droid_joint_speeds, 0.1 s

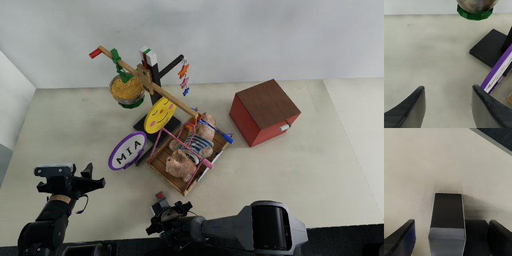R joints 85 110 -62 -30 37 -102, 116 67 48, 31 15 -94, -45 89 -1, 66. L joints 0 32 -32 0 36 -1, 226 296 272, 83 1 -56, 0 -100 -1, 40. Camera -3 4 895, 48 -5 -88, -7 -100 2

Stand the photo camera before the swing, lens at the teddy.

[0.00, -0.01, 0.01, 0.00, 0.00, 0.00, 0.33, 0.00, 0.00, 0.00, 0.00, 0.00, 0.00, 0.60]
